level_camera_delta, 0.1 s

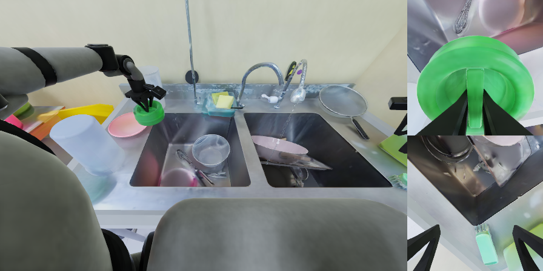R 606 291 261, -8 99 7, 64 0 77, 89. L -248 324 482, 2 100 1, -35 2 -93, 16. Base. Camera 463, 0 72 70, 100 0 0

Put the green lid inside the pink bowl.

R500500500 L478503510500490500484 B500500500
